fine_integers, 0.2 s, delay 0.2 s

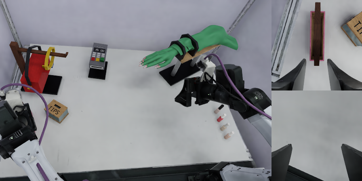R 278 -157 265, 66 36 -66, 33 -93 -18, 88. L 240 449 135, 73 24 -64, 31 -95 -1, 40. Camera -118 200 859, 56 -21 -80, -11 -98 18
27830,-15690,26534,-25944,-3440,-11109,8780,23957,44887,13452,-26906,-4200,-12621,3981

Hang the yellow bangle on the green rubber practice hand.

27839,-15684,26558,-25937,-3440,-11121,8780,28642,42333,19703,-26945,-2141,-14741,3174
